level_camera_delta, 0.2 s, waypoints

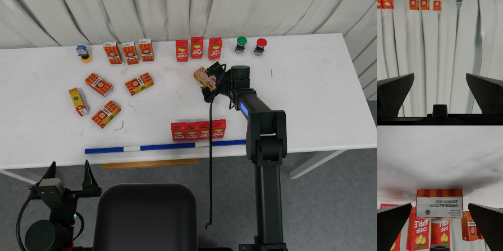R 85 907 574, -52 61 60, -76 0 -65, 81. L -308 674 177, -4 2 100, -100 4 -4, 84. Camera 927, 0 92 39, 100 0 0

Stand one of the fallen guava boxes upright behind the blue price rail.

R500502501501500500497 L500500500
